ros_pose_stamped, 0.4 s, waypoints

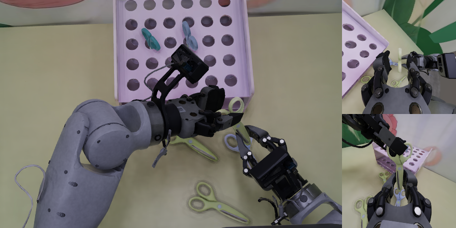R 387 -90 147, 79 61 -8, 62 -78 14, 18. L 419 -58 194, 27 -88 -40, -70 -46 55, 42. Camera 186 46 1037, 26 0 -97, 0 -100 0
right_pose: {position: {x: 0.3871, y: -0.0897, z: 0.1472}, orientation: {x: -0.677, y: -0.286, z: -0.655, w: 0.174}}
right_gripper: {position: 0.0176}
left_pose: {position: {x: 0.4192, y: -0.0577, z: 0.1941}, orientation: {x: 0.795, y: -0.259, z: 0.316, w: 0.448}}
left_gripper: {position: 0.0420}

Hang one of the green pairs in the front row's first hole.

right_pose: {position: {x: 0.3870, y: -0.0897, z: 0.1473}, orientation: {x: -0.678, y: -0.286, z: -0.655, w: 0.174}}
right_gripper: {position: 0.0000}
left_pose: {position: {x: 0.4191, y: -0.0590, z: 0.1945}, orientation: {x: 0.796, y: -0.258, z: 0.314, w: 0.449}}
left_gripper: {position: 0.0000}
